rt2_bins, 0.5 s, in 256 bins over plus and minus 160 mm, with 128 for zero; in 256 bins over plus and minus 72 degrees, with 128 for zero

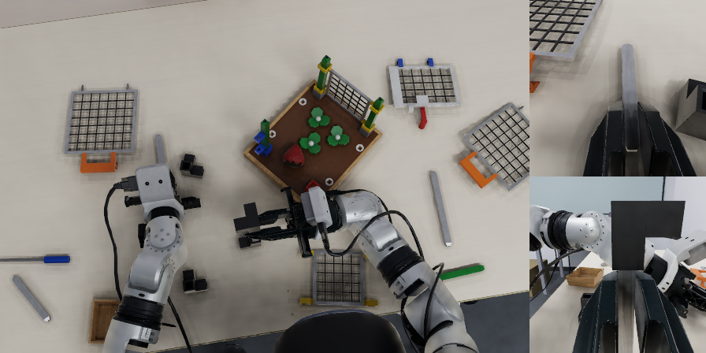R 253 68 108, -12 97 20, 99 12 0, 10. L 382 209 10, 86 7 -50, 9 -100 0, 9. Camera 81 62 938, 29 -2 -96, -8 -100 0

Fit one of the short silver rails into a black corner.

0 130 100 165 109 92 132 255 115 109 184 152 118 104 255
